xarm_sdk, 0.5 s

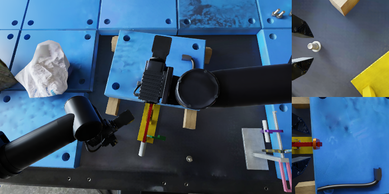R 327 8 217, 20 -4 -98, -19 -98 0, 46. L 141 215 19, -8 10 -99, -79 -61 0, 42. Camera 161 19 764, 24 4 -97, 4 -100 -4
right.set_servo_cartesian([327.1, 8.5, 216.9, 179.8, -11.9, -10.8])
right.set_gripper_position(379)
left.set_servo_cartesian([140.8, 214.8, 19.2, 179.7, 7.3, -52.2])
left.set_gripper_position(350)

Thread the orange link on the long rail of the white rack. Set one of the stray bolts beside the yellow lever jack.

right.set_servo_cartesian([341.0, 9.9, 153.6, 179.8, -12.0, -10.3])
right.set_gripper_position(432)
left.set_servo_cartesian([137.1, 225.2, -17.0, 180.1, 7.9, -52.4])
left.set_gripper_position(332)
